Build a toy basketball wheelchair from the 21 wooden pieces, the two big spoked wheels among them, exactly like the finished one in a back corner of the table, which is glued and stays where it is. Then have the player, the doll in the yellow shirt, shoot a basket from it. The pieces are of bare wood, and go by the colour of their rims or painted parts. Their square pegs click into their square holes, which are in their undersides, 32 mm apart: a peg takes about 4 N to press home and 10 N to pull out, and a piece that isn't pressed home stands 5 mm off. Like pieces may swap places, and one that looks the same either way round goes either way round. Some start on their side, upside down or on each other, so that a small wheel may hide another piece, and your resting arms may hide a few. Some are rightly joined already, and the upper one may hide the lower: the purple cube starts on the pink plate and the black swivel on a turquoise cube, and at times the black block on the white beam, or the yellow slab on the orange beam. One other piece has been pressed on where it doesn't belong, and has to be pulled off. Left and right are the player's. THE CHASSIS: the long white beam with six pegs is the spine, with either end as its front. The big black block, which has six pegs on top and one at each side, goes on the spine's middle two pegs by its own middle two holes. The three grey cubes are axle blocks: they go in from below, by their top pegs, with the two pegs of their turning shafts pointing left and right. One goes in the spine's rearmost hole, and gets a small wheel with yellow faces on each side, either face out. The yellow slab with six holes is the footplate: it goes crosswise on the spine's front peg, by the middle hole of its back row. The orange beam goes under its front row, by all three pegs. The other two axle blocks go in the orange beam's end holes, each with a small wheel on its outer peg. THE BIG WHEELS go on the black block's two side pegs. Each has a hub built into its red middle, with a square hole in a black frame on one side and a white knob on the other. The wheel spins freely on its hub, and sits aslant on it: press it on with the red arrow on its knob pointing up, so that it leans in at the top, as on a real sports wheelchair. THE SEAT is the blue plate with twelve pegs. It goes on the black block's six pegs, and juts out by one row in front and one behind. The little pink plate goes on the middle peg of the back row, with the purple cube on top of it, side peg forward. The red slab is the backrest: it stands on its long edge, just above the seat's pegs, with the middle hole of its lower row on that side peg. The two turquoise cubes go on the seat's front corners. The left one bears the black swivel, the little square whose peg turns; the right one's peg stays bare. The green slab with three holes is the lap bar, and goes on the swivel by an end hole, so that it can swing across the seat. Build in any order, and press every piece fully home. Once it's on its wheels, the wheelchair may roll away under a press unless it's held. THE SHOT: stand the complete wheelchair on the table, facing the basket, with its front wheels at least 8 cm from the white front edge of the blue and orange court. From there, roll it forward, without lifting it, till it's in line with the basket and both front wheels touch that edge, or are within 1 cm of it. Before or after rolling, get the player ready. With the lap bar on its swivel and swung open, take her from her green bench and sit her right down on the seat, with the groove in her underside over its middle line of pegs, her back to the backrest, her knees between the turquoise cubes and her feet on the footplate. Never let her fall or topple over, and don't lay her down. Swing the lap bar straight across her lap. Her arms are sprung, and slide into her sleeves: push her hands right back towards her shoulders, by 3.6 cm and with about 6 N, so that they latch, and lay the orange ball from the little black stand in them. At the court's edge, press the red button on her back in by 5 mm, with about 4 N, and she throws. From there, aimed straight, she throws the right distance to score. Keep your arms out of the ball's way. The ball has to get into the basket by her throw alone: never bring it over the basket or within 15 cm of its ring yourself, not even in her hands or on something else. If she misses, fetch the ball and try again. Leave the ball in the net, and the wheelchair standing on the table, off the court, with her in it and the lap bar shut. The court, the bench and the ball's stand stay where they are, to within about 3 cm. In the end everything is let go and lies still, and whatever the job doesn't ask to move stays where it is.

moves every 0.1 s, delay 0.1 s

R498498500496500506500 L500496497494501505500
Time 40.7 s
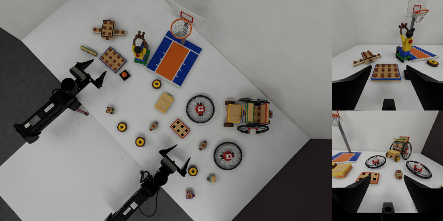C584 R523788230569520570572497430088 L416782338566514574575500434088

R495496499491499512500 L501493493489502509500
R492490498485499520500 L501487488481503515500
R490489498480500526500 L500486486474503522500
R488481498479500526500 L499485485472503525500
